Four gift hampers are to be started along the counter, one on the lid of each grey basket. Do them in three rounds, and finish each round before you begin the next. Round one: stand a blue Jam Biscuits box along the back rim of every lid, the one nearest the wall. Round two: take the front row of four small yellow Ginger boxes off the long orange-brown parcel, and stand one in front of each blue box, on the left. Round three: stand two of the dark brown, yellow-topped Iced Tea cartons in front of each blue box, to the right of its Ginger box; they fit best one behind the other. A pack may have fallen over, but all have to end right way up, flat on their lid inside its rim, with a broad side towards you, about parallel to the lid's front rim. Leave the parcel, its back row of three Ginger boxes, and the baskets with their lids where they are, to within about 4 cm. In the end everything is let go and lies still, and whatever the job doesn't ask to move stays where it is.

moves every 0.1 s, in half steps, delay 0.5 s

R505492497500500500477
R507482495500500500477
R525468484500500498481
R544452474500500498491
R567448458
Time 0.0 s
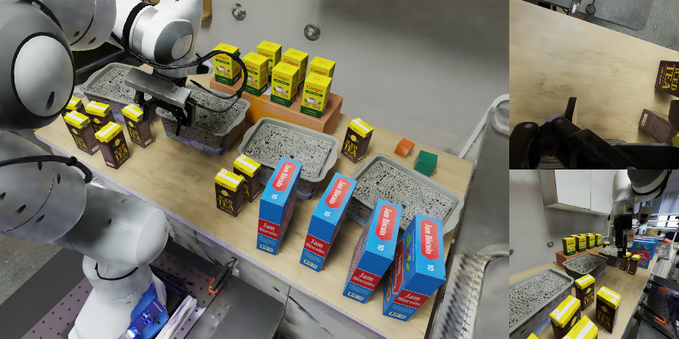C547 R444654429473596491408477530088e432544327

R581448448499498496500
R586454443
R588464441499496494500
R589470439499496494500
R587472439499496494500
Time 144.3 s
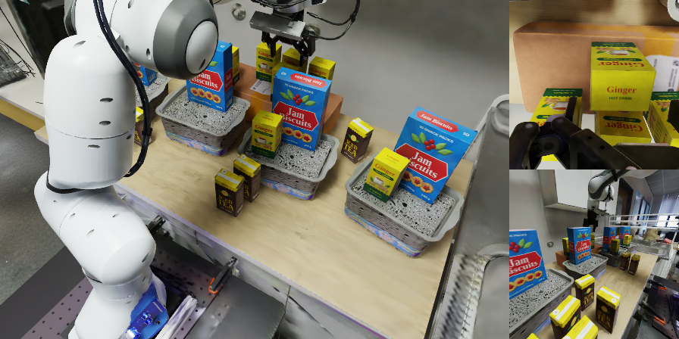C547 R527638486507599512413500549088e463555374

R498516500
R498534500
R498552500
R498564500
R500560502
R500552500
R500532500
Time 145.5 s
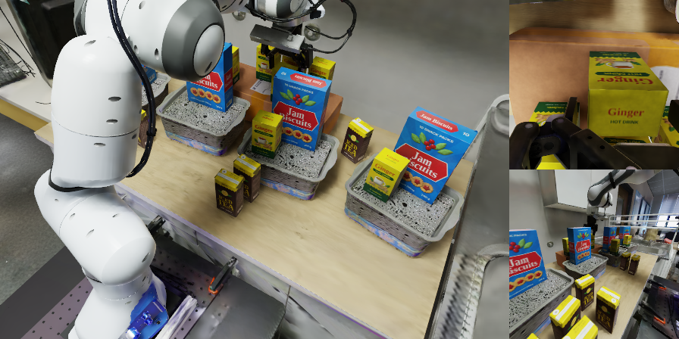C547 R526648486505599510413499549088e465557376

R498500491500500498460
R498502491500502498460
R498502491500502500460
R500502492498502500460
R499502494
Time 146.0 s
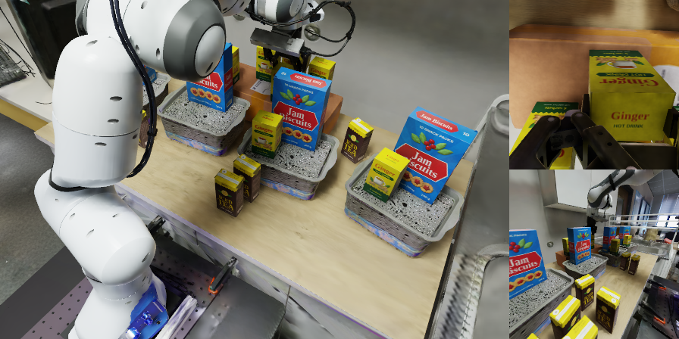C547 R527649486506599512412499548061e465557376

R499502496
hold
hold
R498488498
R496476497
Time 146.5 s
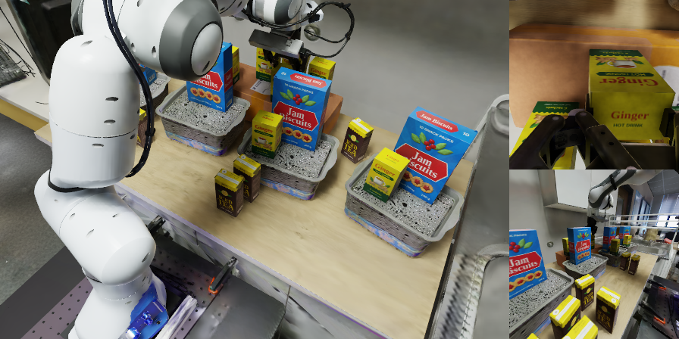C547 R526649486507599513412500548058e465557375

R485456491498496500490
R474436487498492500490
R447414470498486500490
R421400454498478500490
R408408446498476500490
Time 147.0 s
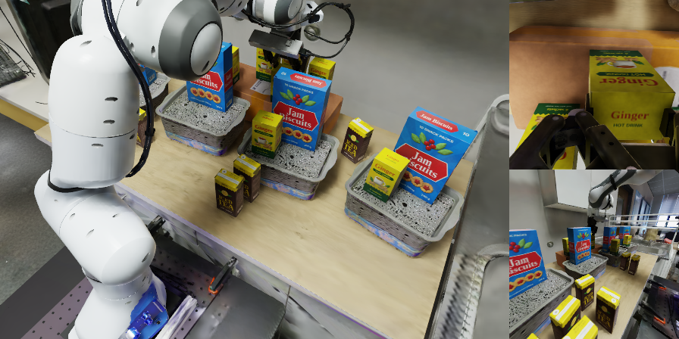C547 R526649485507599512413500549058e464556375

R403422441500478500490
R405438441502478502490
R408454438501480504490
R413464435501482504490
R417470435503484505490
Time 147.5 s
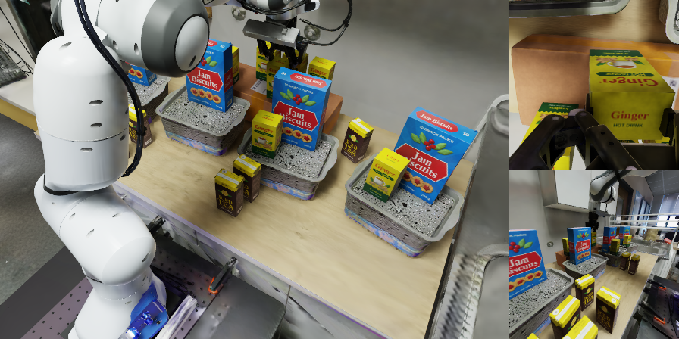C547 R521639480508599509411503545058e459552370

R412478439504486503490
R407482444506488503490
R406488450506490503490
R400492467507494503490
R397496483508496501490
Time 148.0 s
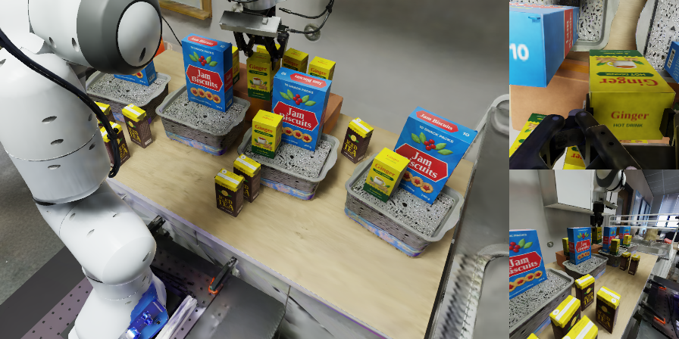C547 R507631468508599508407504536058e447546358

R395500508510500502490
R393502529510504502490
R396504541512506502490
R400504552512508502490
R403506559512508502490
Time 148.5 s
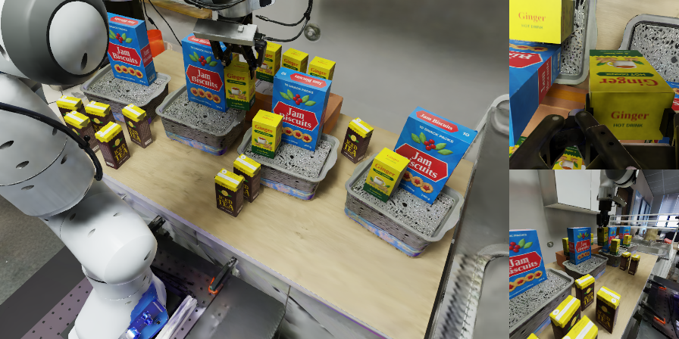C547 R492631456506600506406504533058e436543347

R407506562509508504490
R408508568509508504490
R411512575509508504490
R416516578509508506490
R436510567509504506490
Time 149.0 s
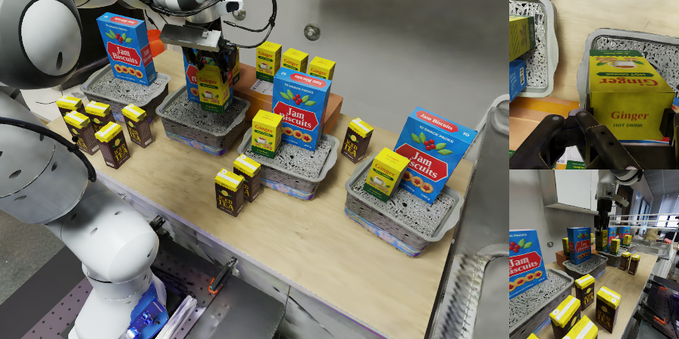C547 R475634458507600507407504536058e430543342

R451512566507502503490
R461510564507502503490
R466508563507502503490
R466506561506500503490
R471500558506500501490
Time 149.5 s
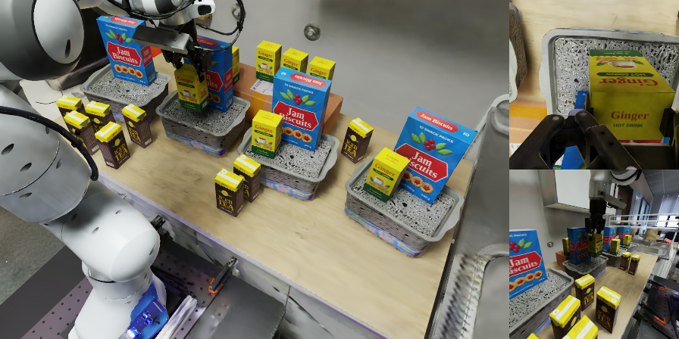C547 R460638464507599509409503542058e429543344

R475500554506498501490
R480500551506498501490
R483500548506498503490
R483500546506498503490
R484502544506498503490
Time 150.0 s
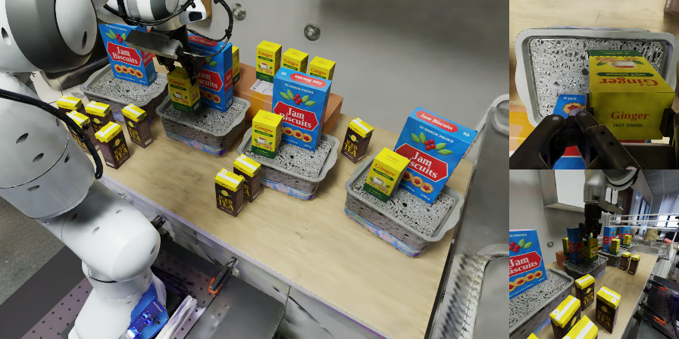C547 R454643468507599510410502544058e431543348

R484496544506498501490
R484492542506498501490
R486488540506498501490
R487484538506498501490
R487482538506498501490
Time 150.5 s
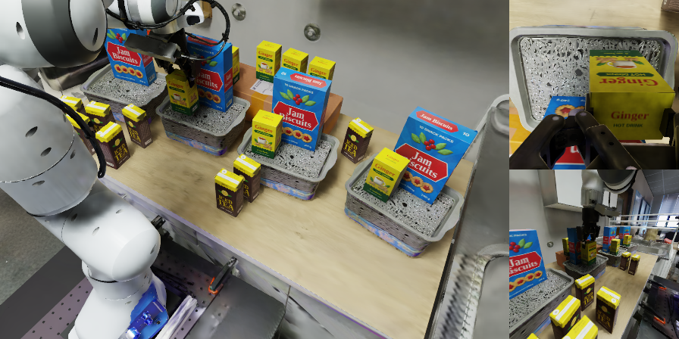C547 R453646470507599510411502545058e433543351

R488486532506498503490
R494490523
R498496512
R499500504
hold
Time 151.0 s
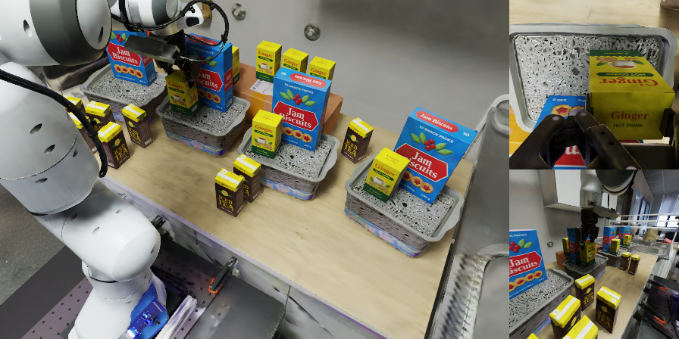C547 R452647472507599510411502545058e434544352

hold
R501500496
R501500496
R501500496
R501500496
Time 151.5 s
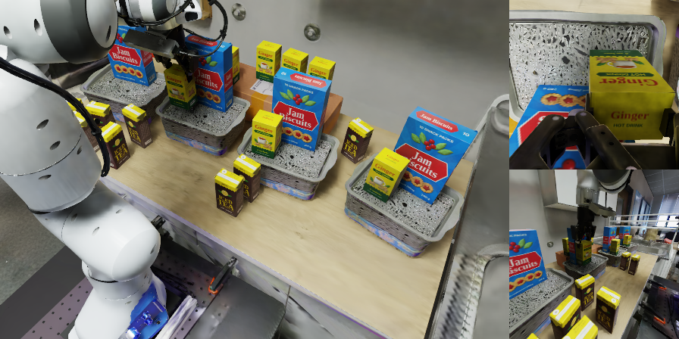C547 R451646476506599513410500544058e435544354

R501500496
R501500496
R501500496
R501500496
R501500496
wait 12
R501510504
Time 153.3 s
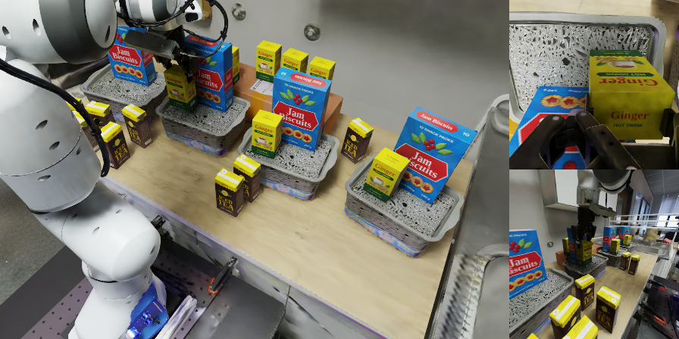C547 R451646475506599513410500544058e435544354

R503518507500502502490
R503528507
R501534506
R499536508
R499532508
R498524510
R498516510
R500510510500500500530
R500508508500500500530
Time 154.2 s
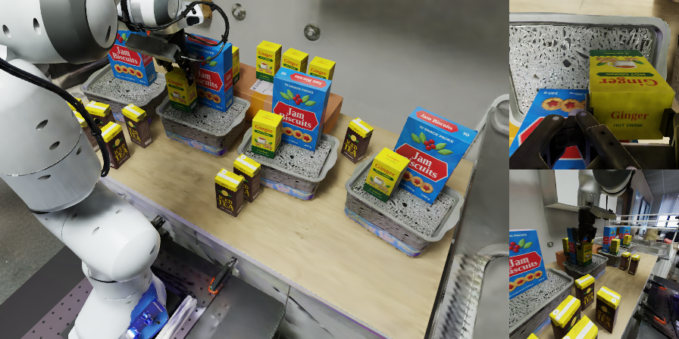C547 R451648475505599513410499544058e435544354

R500508508500500500530
R501508506500500500521
R501508504498500500512
R501506504
R501502504
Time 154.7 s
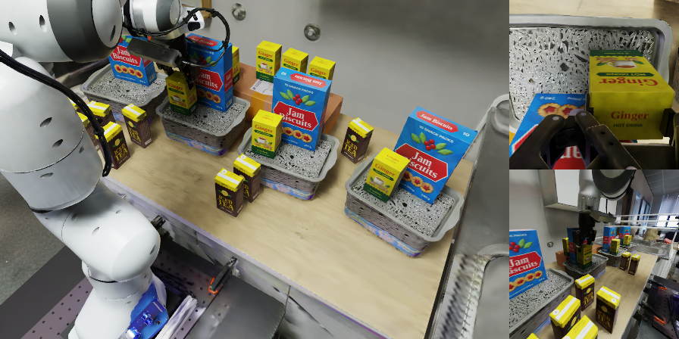C547 R451651475504599513410498544062e436544355

R501498504
R499496504
R500496502
hold
hold
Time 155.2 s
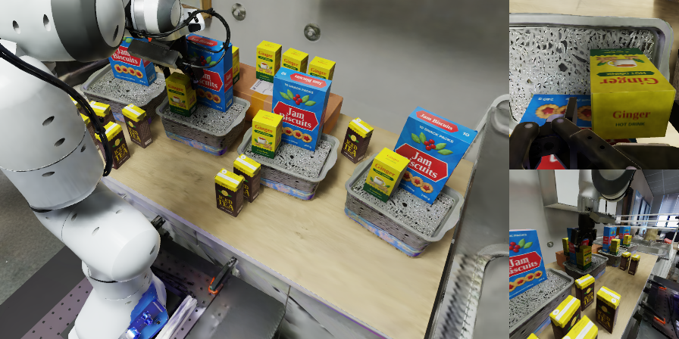C547 R451652476504599513410498544088e436544356

hold
R499488496
R499476496
R500452498498502500500
R501430496
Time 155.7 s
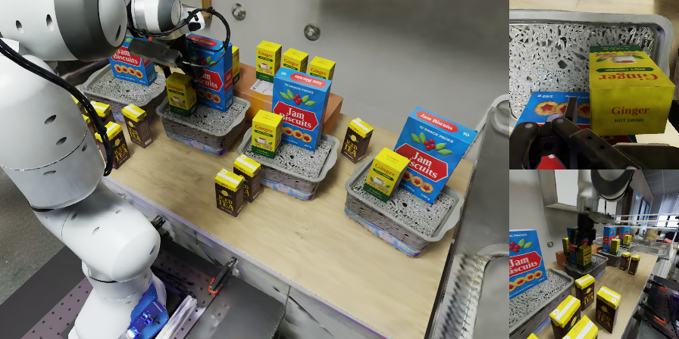C547 R451652477505599513410498544088e437544356

R502396498498508498500
R504370499499512496500
R515358509499516496500
R523354519499516496500
R536382535499510496500
R546412549498506498500
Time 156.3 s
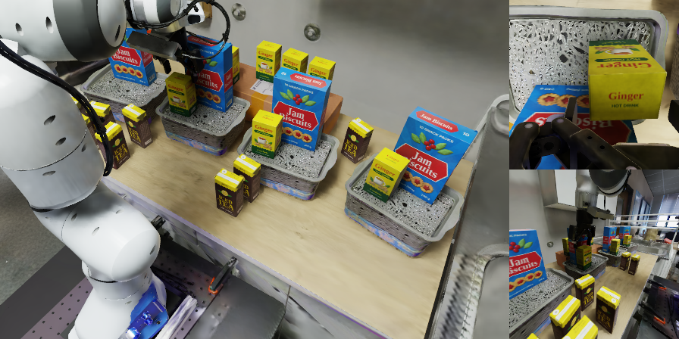C547 R452646478505599512411499545088e436544356

R553452565
R556480578495498503500
R558496582495496505500
R557512584497494507500
R557522584497492507500
